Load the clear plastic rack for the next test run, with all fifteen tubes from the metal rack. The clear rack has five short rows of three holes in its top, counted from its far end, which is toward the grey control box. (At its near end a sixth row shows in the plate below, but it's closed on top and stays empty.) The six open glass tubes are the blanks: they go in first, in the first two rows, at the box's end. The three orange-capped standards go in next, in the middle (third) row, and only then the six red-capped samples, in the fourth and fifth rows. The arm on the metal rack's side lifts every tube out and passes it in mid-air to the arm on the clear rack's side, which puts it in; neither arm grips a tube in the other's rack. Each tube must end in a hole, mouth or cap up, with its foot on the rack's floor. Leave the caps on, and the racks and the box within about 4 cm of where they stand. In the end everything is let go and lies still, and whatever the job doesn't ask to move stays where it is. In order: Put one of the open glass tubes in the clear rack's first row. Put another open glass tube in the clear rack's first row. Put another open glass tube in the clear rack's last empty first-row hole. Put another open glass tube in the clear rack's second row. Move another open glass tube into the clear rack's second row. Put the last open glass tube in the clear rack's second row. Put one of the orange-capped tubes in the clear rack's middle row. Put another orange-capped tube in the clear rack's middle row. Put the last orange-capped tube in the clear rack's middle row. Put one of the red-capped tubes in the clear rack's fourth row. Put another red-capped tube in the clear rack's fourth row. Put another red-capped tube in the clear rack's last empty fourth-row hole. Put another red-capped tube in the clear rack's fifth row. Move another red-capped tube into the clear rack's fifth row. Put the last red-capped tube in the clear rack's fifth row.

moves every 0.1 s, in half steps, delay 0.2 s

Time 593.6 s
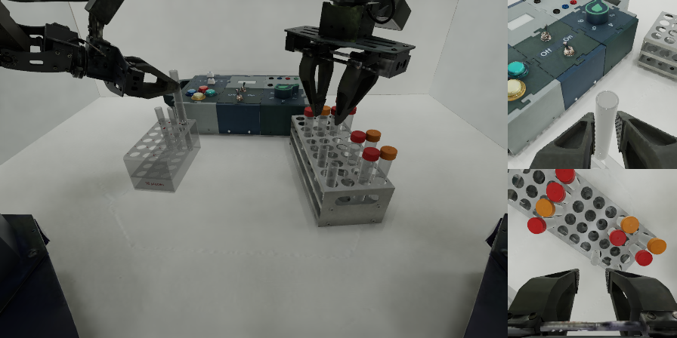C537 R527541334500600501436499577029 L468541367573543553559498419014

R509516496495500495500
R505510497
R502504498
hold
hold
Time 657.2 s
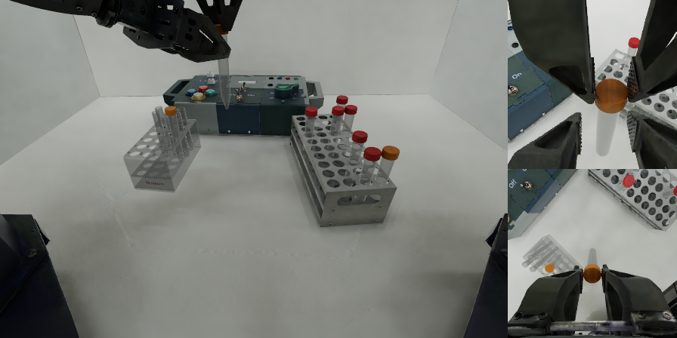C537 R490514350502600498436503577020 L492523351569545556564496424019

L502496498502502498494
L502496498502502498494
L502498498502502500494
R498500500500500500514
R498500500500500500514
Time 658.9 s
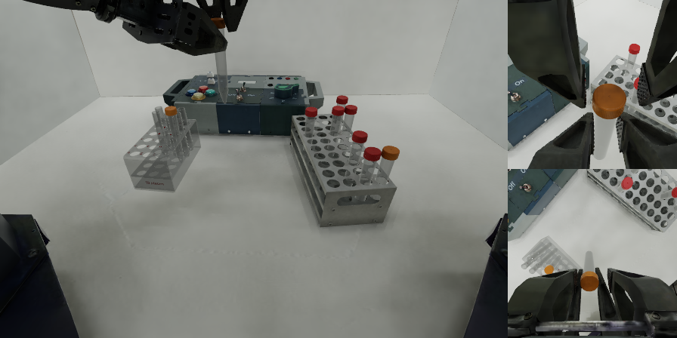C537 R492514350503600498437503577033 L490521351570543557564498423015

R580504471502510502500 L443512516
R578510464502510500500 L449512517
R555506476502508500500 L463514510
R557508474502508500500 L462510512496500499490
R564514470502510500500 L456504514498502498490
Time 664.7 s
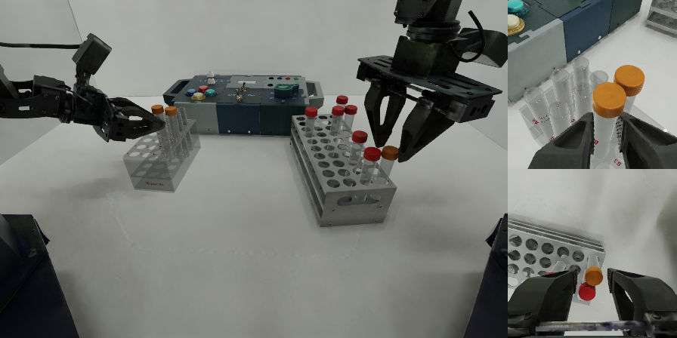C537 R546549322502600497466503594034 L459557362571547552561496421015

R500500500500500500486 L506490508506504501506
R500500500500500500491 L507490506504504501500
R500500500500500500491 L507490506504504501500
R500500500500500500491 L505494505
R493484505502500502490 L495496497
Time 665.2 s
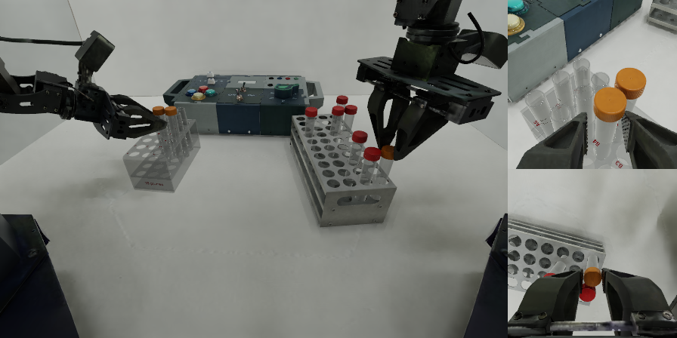C537 R546549322502600497466503594020 L460556362571547552560498420024

R488468508505500503490 L488498491500498500500
R488442509505500503490 L477494484
R487420511505498503490 L470490479
R492404508505492503490 L473474475
R492396506505488503490 L477460474496500499500
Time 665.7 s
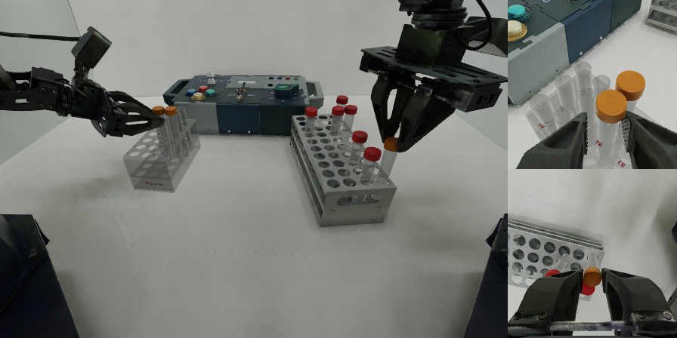C537 R546542322502600498467503594020 L457554362571547553560500420024

R491380504503484505490 L486442478498500500509
R489368502503482505490 L494432480498500500509
R462382514502482502490 L510426476500500498506
R436406526502484500490 L521424470
R418444535502484500490 L532442466
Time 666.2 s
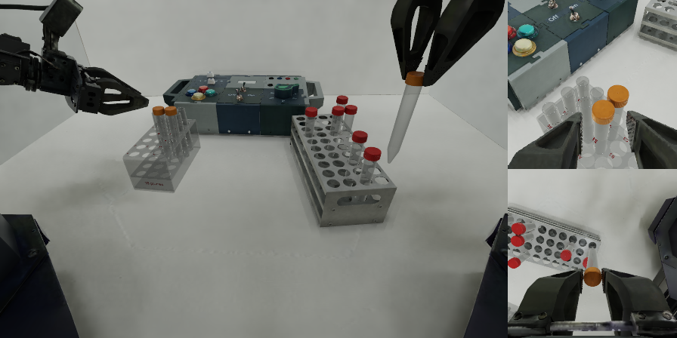C537 R545520323502600498459503591020 L455540358571546553560499420031

R415470538502488502490 L543460463500502498500
R415486540502490502490 L543470465
R438488527503494503490 L526484475
R436488526503494505490 L528490476
R427486533503492505490 L535492471
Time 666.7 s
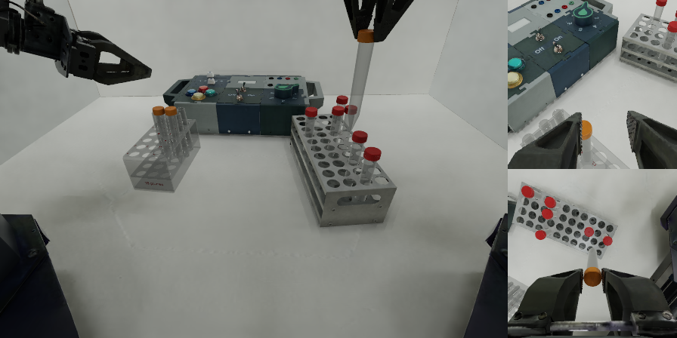C537 R530515330504600497452505587020 L464528352572544553559501419031

R413488540503490505490 L545490465497498497500
R435486526505492505490 L531498474
R435486526505492505490 L528498476
R427484531505492505490 L531494474497496497500
R416486536503492505490 L540492468
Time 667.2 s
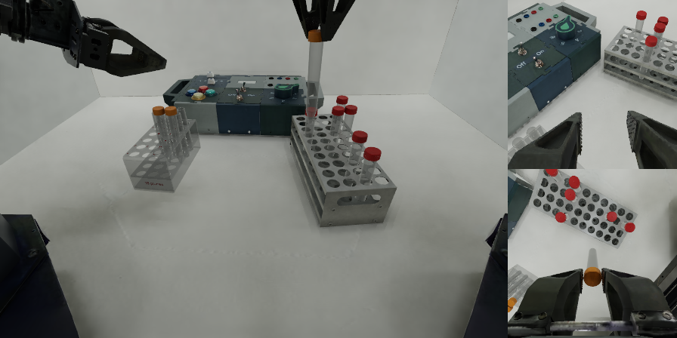C537 R518515336503600497448504585020 L470525347572543554560501420031

R437484523503494505490 L526500477
R435484524503492505490 L520500486496494499500
R430482527503492505490 L517502489494492499500
R426484528503492505490 L523500489495494497500
R438480521505492505490 L517504489494494499500
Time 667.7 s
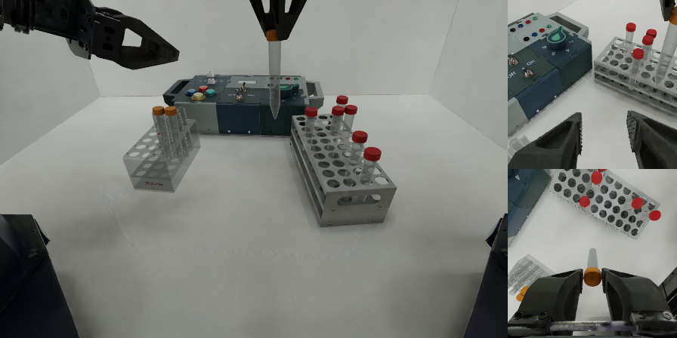C537 R504516343504600497445505583020 L478521342572541556561501421031

R445480516505492505490 L512510501494494501500
R452480514503490505490 L511514507494496501500
R458480513503490505490 L510514510494496501500
R463480510503492505490 L509512512496496501500
R466478507505494505490 L509508512
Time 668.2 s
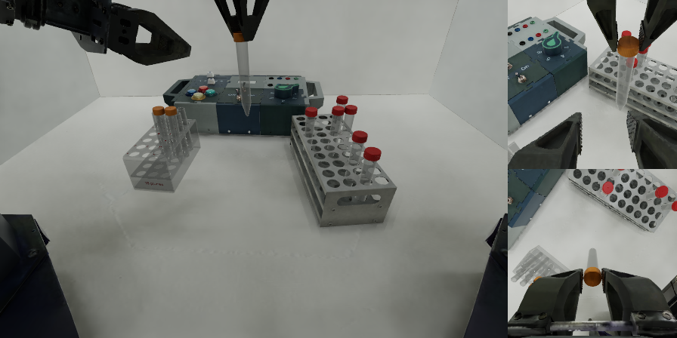C537 R496517348505600497442505581020 L481521341571541557563499422031

R470478503505494505490 L508508512
R470478503503490505490 L508506512495498503500
R472478504503490505490 L508508512
R472478504503488505490 L506510512
R475478502505490507490 L504508511
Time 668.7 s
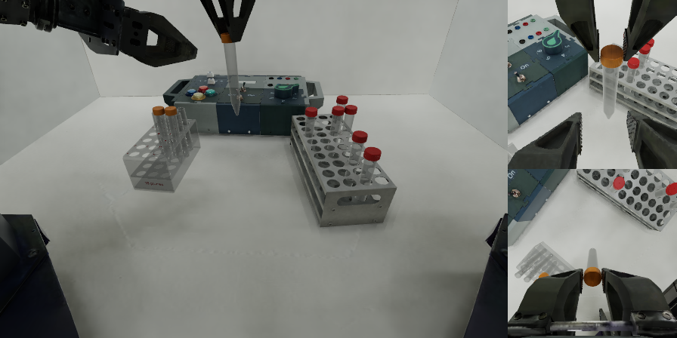C537 R492518349505600496440506580020 L482521342571542557563499423031

R480476499505492507490 L505506507
R482474498505494507490 L505504507
R484476496505496505490 L503504507
R484474496505496507490 L501504506
R484474496505496505490 L501504506
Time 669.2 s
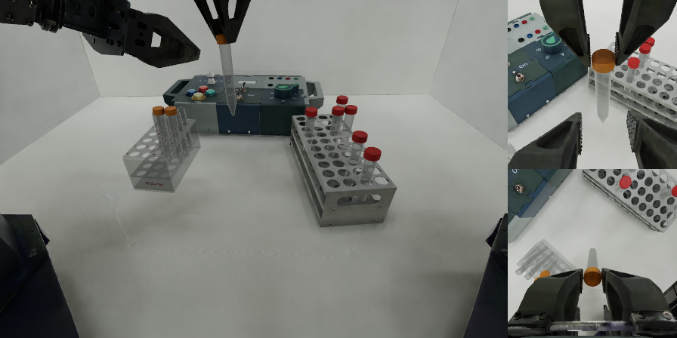C537 R491518350505600496438506578020 L483522343570542557564499423031

R486474497505496505490 L499504504
R489480495503496505490
R494484499
R498488500
R500488500
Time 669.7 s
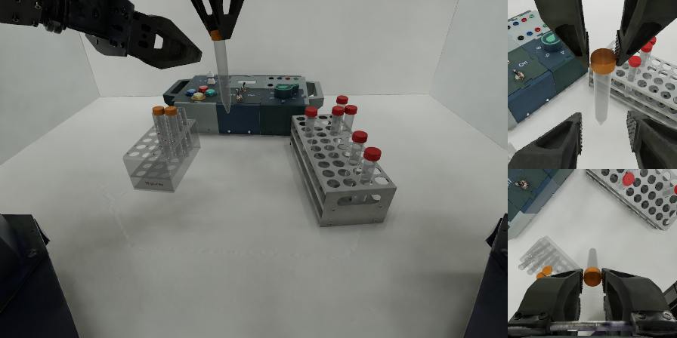C537 R489516349504600498436504577020 L483522343570543557564499423031

R500490500
R500492500
hold
hold
hold
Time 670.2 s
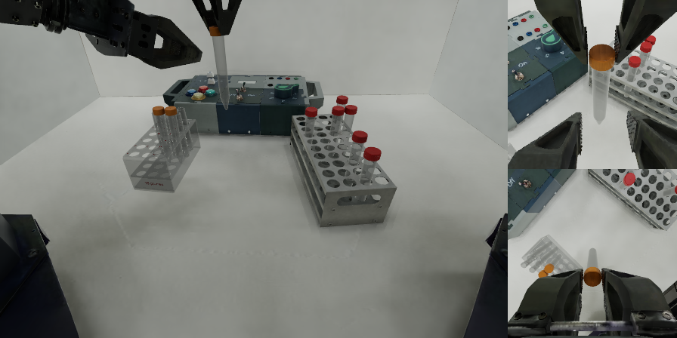C537 R489515349503600498436503577020 L483522343570543557563499423031

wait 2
L508500508498500498500
L518502512
L535500525499500496500
L550500532
L549500530
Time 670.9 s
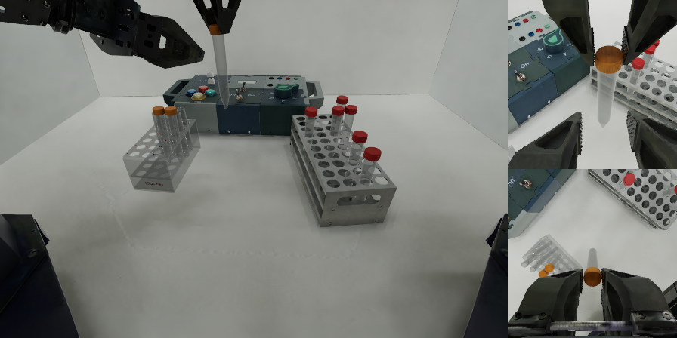C537 R489515349503600498436503577020 L486523347570542557564498423031

L537500525
L520498513498500498477
L512496503499500496477
L507496497500500498486
L502498500500500498494
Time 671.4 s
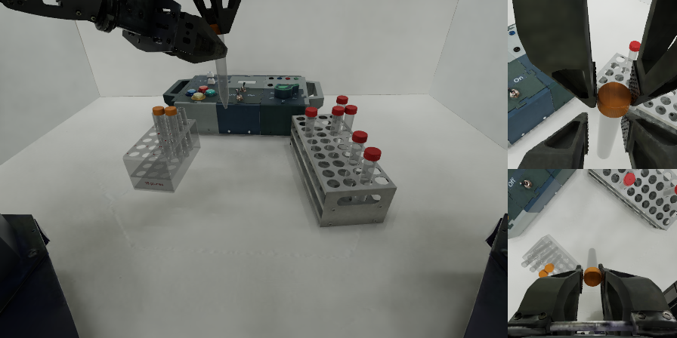C537 R489515350503600499436503577020 L492523351571542556563497423015

L502498498500500498494
L502496500500500498494
R498502498500500500514
R498502498500500500514
R498502498500500500511
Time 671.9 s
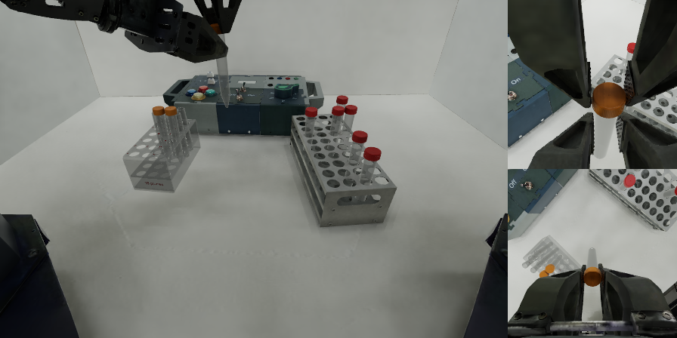C537 R489515350503600498436503577022 L492523351571542557564497423015

hold
hold
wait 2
R502498500 L497498497
R505494503500502500500 L491498496
R514484511 L483500494500496500490
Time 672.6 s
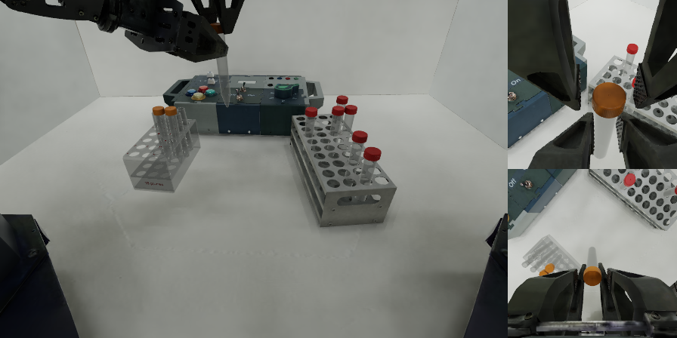C537 R489515350503600498436503577033 L492522351572541557563497423015

R520476519502504502500 L474506496498494502490
R546482531 L455512500498494502490
R567490540 L439518505497494503490
R585506542 L431516515497496503490
R588522537498504498500 L437514516
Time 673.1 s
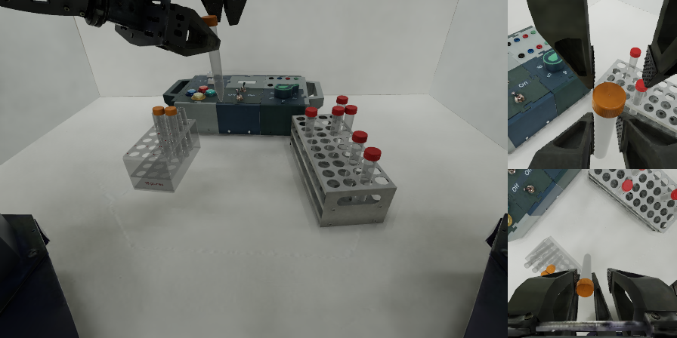C537 R494511352502600499436502577033 L486521352570539559566497424015

R584528529 L441514515
R584530527 L441510515498504502490
R584528527 L439506517
R588530528 L436504518498504502490
R561522520 L458504513
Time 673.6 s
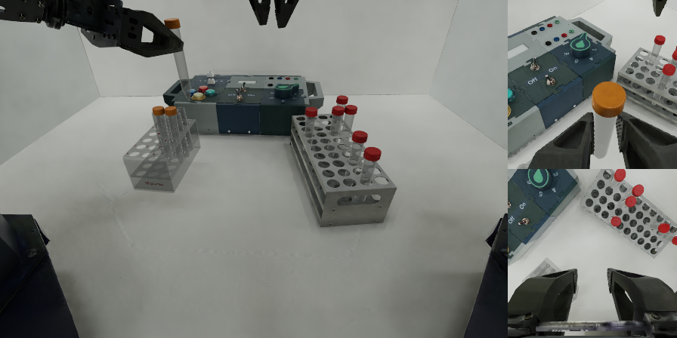C537 R511515359502600499436502577033 L473522356570540559565498424015

R561522518 L460504513498504500490
R565526519 L456504514
R581530525 L440502519498504500490
R588538526 L443508518
R587542524 L451516516498506500490
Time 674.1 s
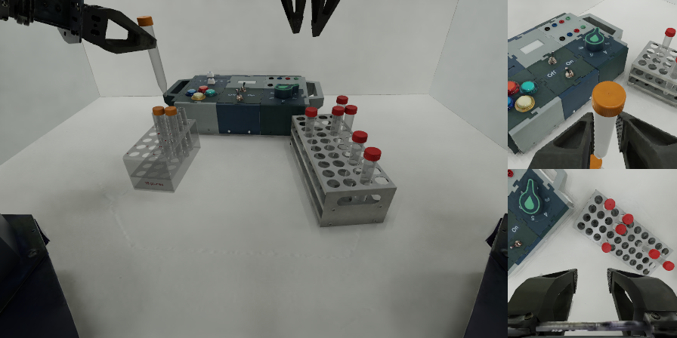C537 R525519363502600500436501577033 L462521360572540557563498422015

R575540521 L460518513500506500490
R562556516496500499500 L476530507
R549568511 L490540498498504500490
R541572507494500499500 L499544494
R532566503493500496500 L500538492
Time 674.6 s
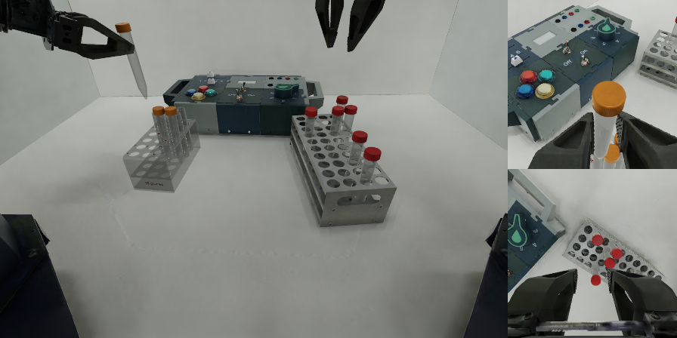C537 R539527368501600501436500577033 L454525363574541554559499419015

R522562501493500496500 L499534494
R516558500492500498500 L500534492
R513554499494500499500 L500530492
R513548499494502499500 L500528492
R513544497494502499500 L500524492
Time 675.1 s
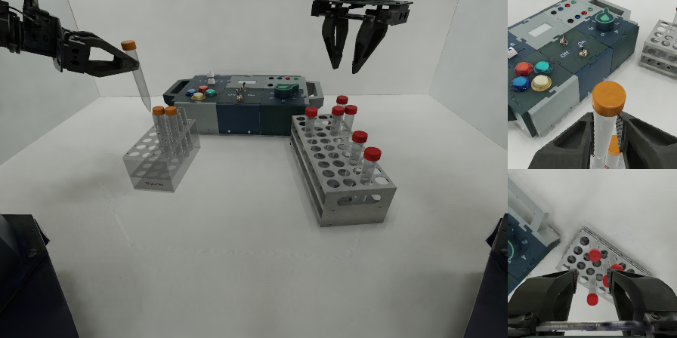C537 R542536369502600500436501577033 L454531363574541553558499419015

R511540496494502499500 L500522492
R511538498494502499500 L500520492
R511538498494502499500 L500520492
R509540498494502499500 L499520494498498500490
R511534496495502497500 L500518492
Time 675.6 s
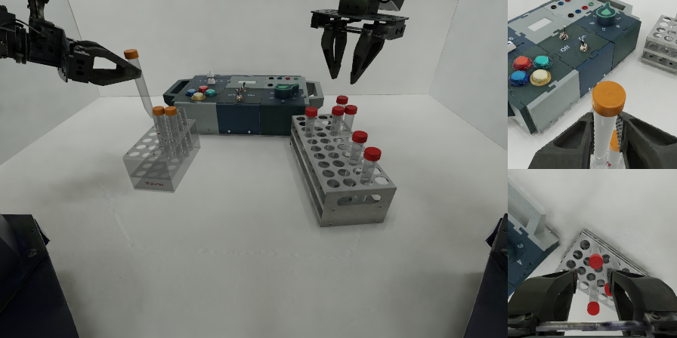C537 R542540370501600500436500577033 L454534364574541553558499419015

R510528494495502497500 L500514492
R510524492494502499500 L500512490
R510524494494502499500 L501510488
R512522494492502498500 L501510488
R510522494492502498500 L500508490
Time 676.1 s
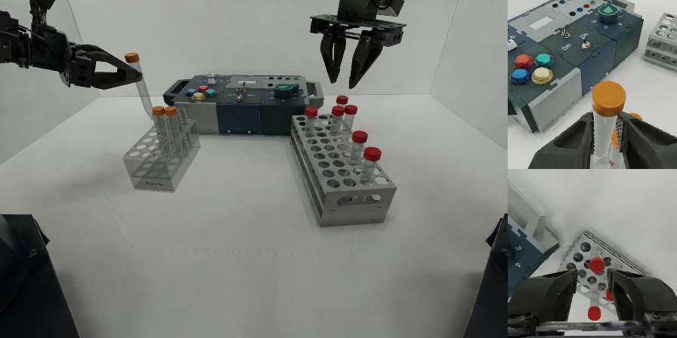C537 R542542370501600501436500577033 L454535364574540554559500419015

R508516494 L502508492
R505508497 L501504496
R503504497 L500504498
R502504498
hold
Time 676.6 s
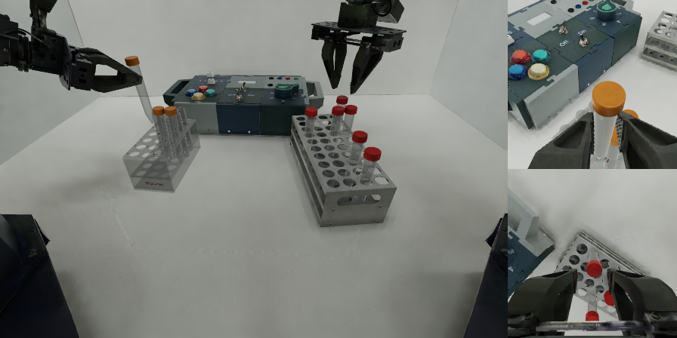C537 R543544370502600498436503577033 L454536363574541554559498419015

hold
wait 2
L498506498
R500502500 L497514497498500502490
R500506500 L499528496
R500506500 L499540496498500502490
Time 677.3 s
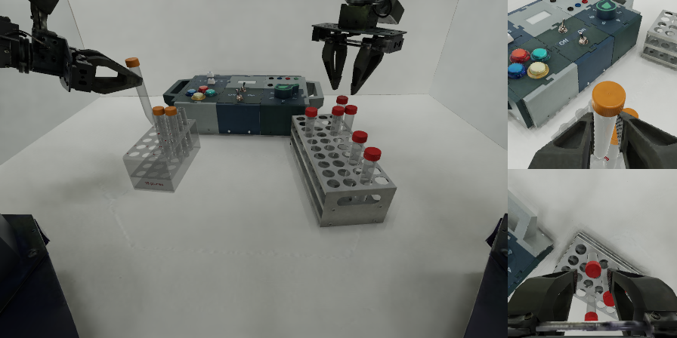C537 R543544370502600498436503577033 L454537363574541553559498419015

R500510500 L501554496
R500512500 L503564495
R500512500 L504564501
R500512502 L503562505500500500490
R502514500 L505548503
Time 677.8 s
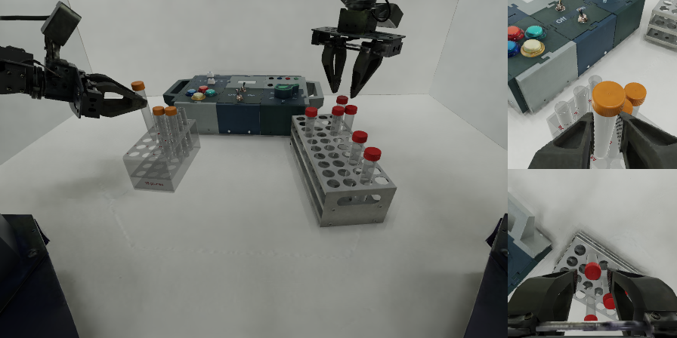C537 R543546369502600497436503577033 L454549362573543553559498420015

R500512500 L507534504
R500512500 L506512508502502502490
R500510500 L508496510503504507490
R500508500 L506490510500504508490
R500506500 L506488512500502510490
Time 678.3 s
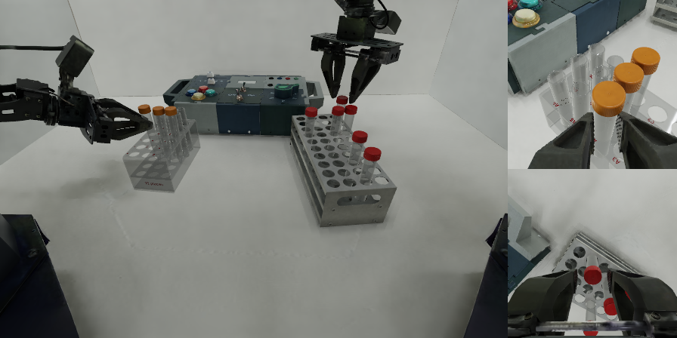C537 R543549369502600497436503577033 L454557362572545553560498420015

R500502500502500500478 L504488509501502506514
R500502500502500500478 L506490510503504503509
R500500502502500500486 L505490507504504501506
R500500500500500498492 L505490507
R500500500500500498492 L505492505
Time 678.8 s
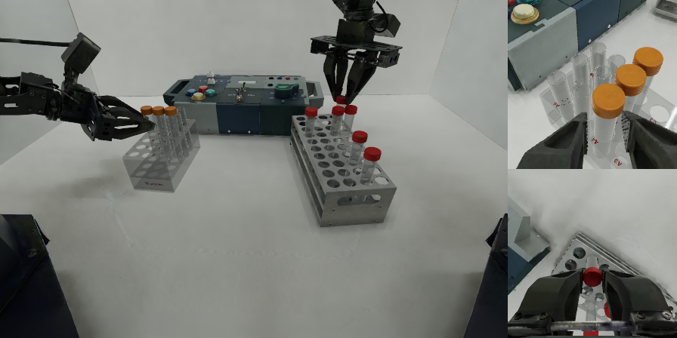C537 R543550369502600498436503577019 L454557363570548552560499420024

R500500498500500500492 L503490507
R495480505504500501490 L494490499500500500500
R490460510506500501490 L486492491498498500500
R491430510508500502490 L475488482
R491406512507500504490 L467484474
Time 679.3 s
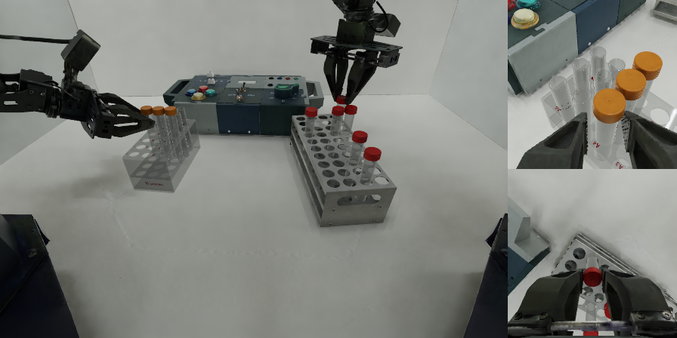C537 R544549369503600497436504577019 L454556363571548552559500419024

R489422512507500504490 L476486478
R489414512507500504490 L486466480498500500500
R493398511508498502490 L494442482
R486366507508496502490 L505418479500502498509
R477350501507494504490 L514410474502502498509
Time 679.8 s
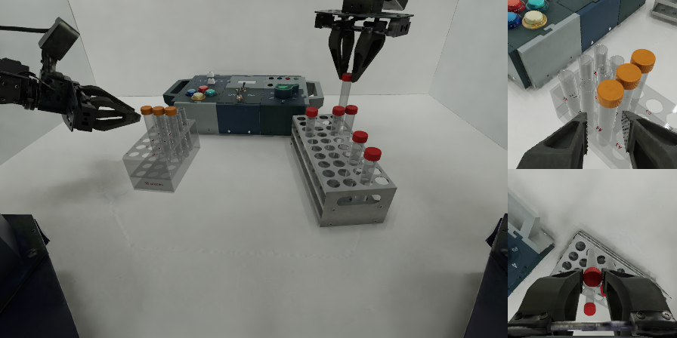C537 R544532369502600498437504577019 L449546360571548552559499420025

R453380491505494503490 L530424468502502498506
R428418482505494503490 L541442466
R417446477505496503490 L550458462498502498500
R413462476505498503490 L554470463499502496500
R415476476 L556480462
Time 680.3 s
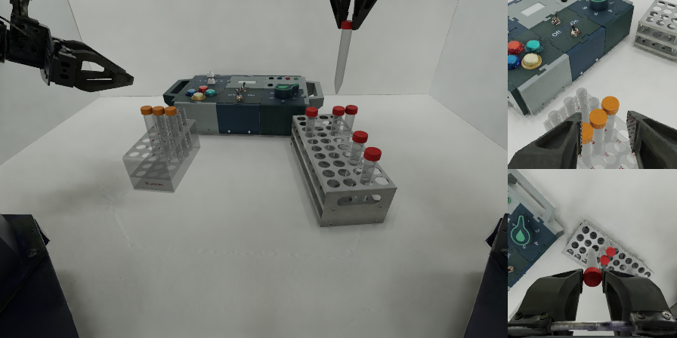C537 R534516366502600498435503576019 L456531354572546553559501419031

R412488474 L558486462499500496500
R432494482 L541492472
R430492482 L539494474
R424490481 L542494471497496497500
R412490474 L553490465
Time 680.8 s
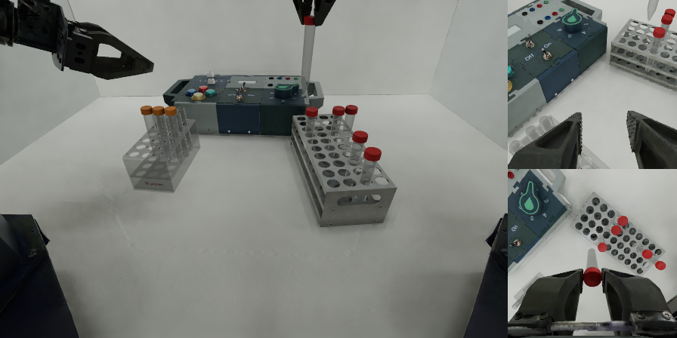C537 R521515361502600499435503576019 L466526348573544553559501419031

R431490480 L537496474
R431490480 L532498479498494498500
R426490481502500502490 L529498482497492497500
R421490476 L534498479497494497500
R435488479 L524502483496494499500
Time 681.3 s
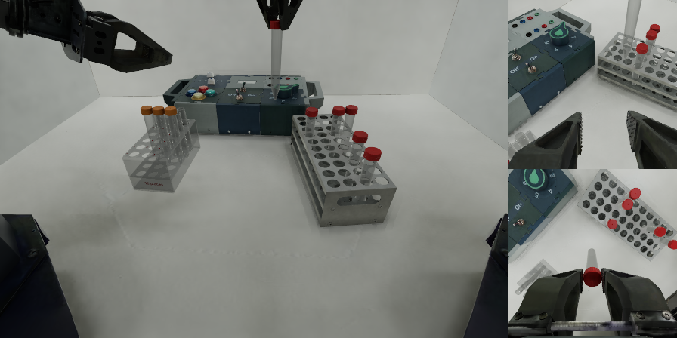C537 R507515356503600498436503576019 L475522343572541555560501420031

R444488483502500502490 L517506496494494501500
R451490489 L515510506494494501500
R454490487 L514510509494496501500
R460490489 L514510511496496501500
R465490490 L511506513
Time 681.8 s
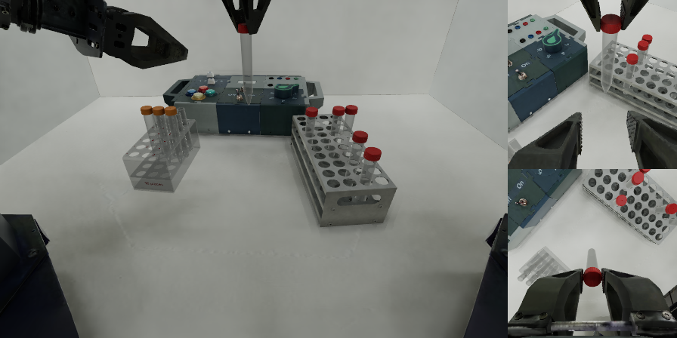C537 R497516352503600498436504577019 L480521341571541557562499422031

R469488493 L509504512
R471488491502500502490 L509504512
R471490491 L508506512497498503500
R471490491 L509508512
R473488492 L508508512
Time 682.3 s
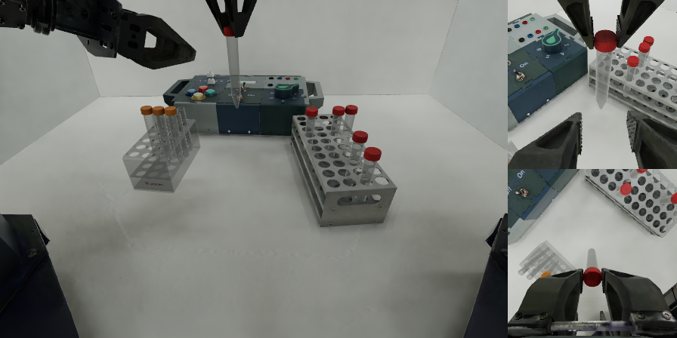C537 R493517351503600497436504577019 L482522342570542558564499423031

R479488493 L506506512
R484486496 L505504507
R486488497 L503504507
R486486497 L503504507
R486488497 L503504507
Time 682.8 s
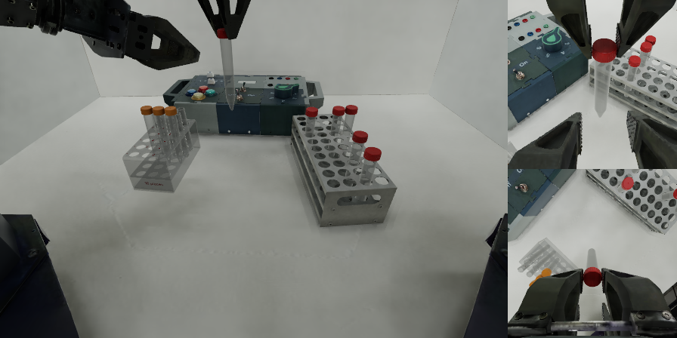C537 R491517350503600497436504577019 L482522342570542558564499423031

R490488498 L503502505
R494492499
R498496500
hold
hold
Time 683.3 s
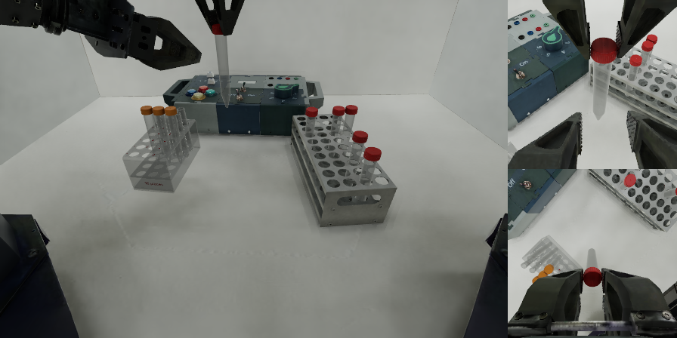C537 R490515350502600498436503576019 L483523343570543557564499423031

hold
L509500506
L519500515
L536502529
L549502538
L545500537
L534498532
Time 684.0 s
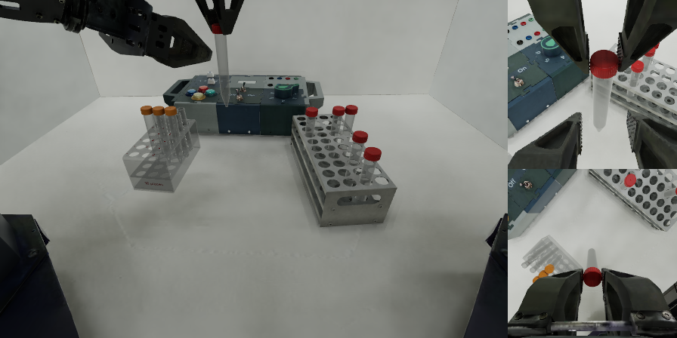C537 R490515350502600498436503576019 L488523348570543557563500423031

L518496521498498498477
L506496508500498498477
L502498502500500500486
L500498500500500500494
L500498500500500500494
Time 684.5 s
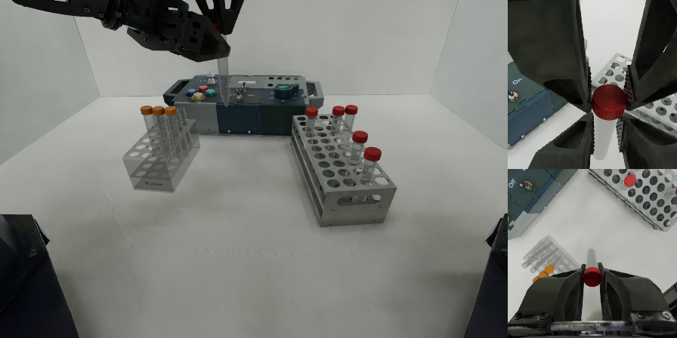C537 R490515350502600498436503577019 L493523351570543557564499423015

L500498500500500500494
R498500498500502498515
R500500500500500498515
R500500500500500500512
hold
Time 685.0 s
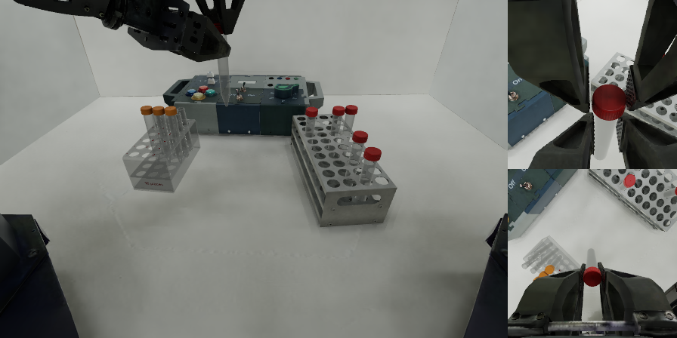C537 R490515350502600498436503577031 L493523351570544557564499423014

hold
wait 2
R505498503 L494496499502498498490
R507494506 L489496495
R513484513502502500500 L479502495500496500490
R523476524 L468512497498494502490
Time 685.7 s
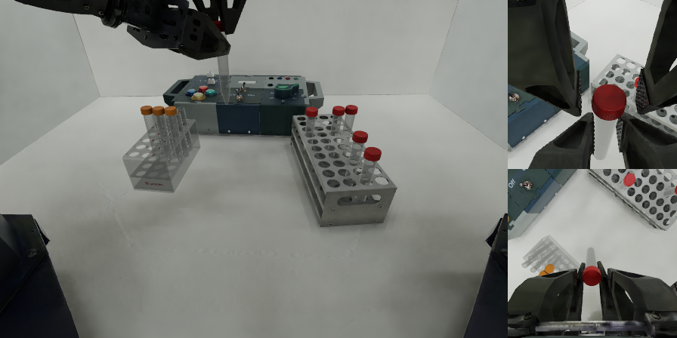C537 R490515350502600498436503577034 L493522352570542558564499423014

R549486528 L446514502498494500490
R571494531502504502500 L429514506
R563500523 L441512505
R565514513 L444512502
R570526506 L443510497498504502490
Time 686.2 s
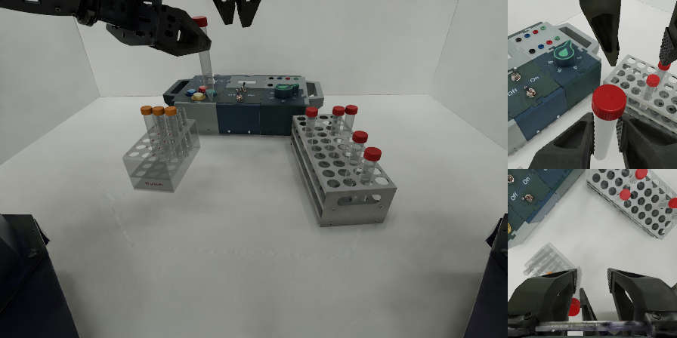C537 R498513354502600499437502578034 L483521354568541561567499426014

R581532506 L429508504
R564522508 L449510501
R562526506 L457512498498506502490
R567534501 L457512498498510500490
R577542503 L443512505496508499490
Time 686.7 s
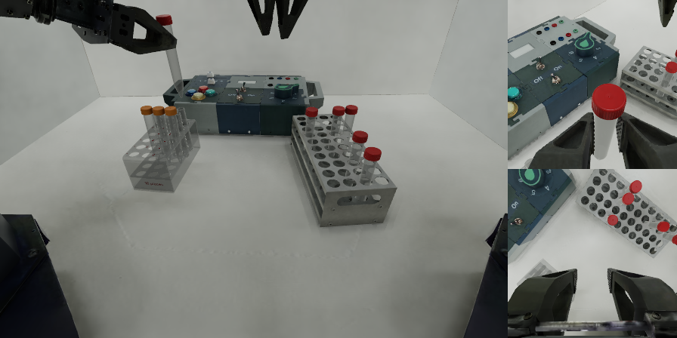C537 R510519355502600499437502578034 L473521354570541558564500423014

R573554504498500498500 L458526503497506497490
R561568502 L476542497497504497490
R549570499 L489550493497504497490
R535548498 L494542490495502497490
R523544497 L494538492495498497490
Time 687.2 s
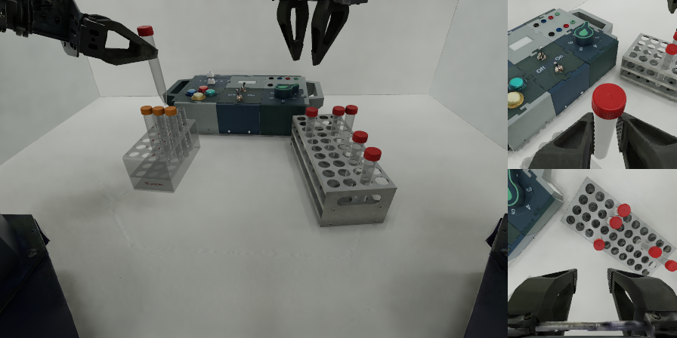C537 R523531356502600499436502577034 L466527355574541553559500419014

R517544498 L495536493
R515548497 L495536493
R515546497495500497500 L495530495
R515542497495500497500 L495526493
R515538495495500497500 L496524491
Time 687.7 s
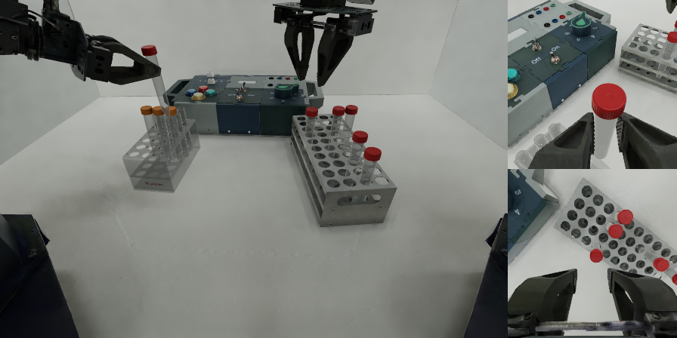C537 R524537357501600500436501577034 L465532355574540553558499419014

R513530495 L496520491
R512530494 L495520493
R511530496 L495520493
R511534496 L497522493
R511530496 L497520493498498500490
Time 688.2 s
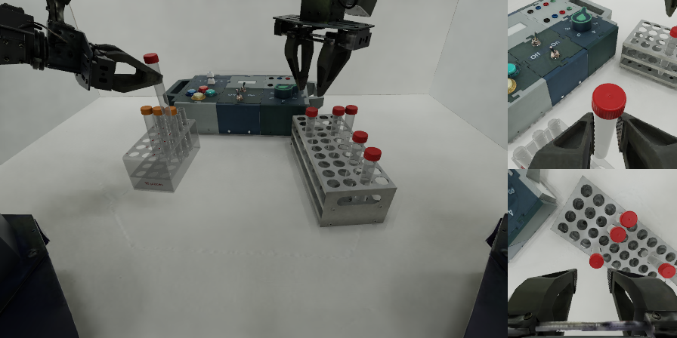C537 R525541357501600500436501577034 L465534356574540553559499419014

R512524494 L495516493
R512518494 L498514489
R513518495 L498512489
R512516494 L496510489
R512516494 L498510489
